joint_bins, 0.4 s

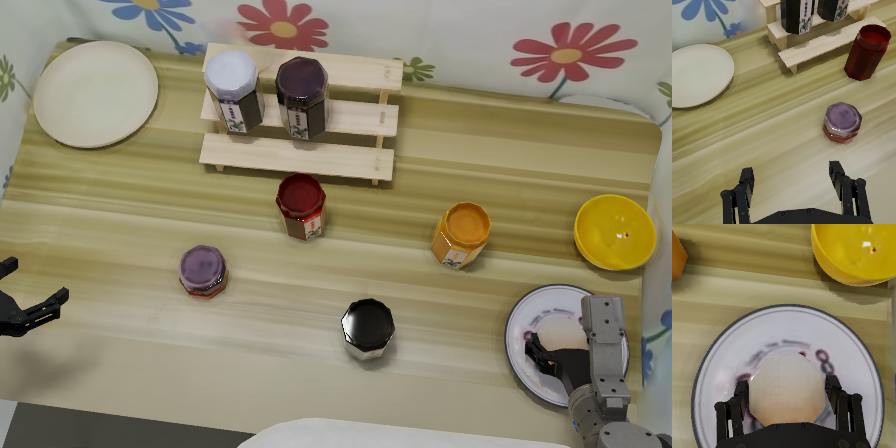R joints -42 29 -6 -125 26 39 -20, 293 -264 40, 64 -3 -76, 11 -99 13, 72. L joints 46 18 -59 -119 -14 28 -68, 255 432 191, 75 -31 -59, -38 -93 1, 72. Camera 125 44 892, 34 4 -94, 12 -99 0

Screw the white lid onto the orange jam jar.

125 132 142 137 147 116 153 255 128 128 128 128 128 128 128 255
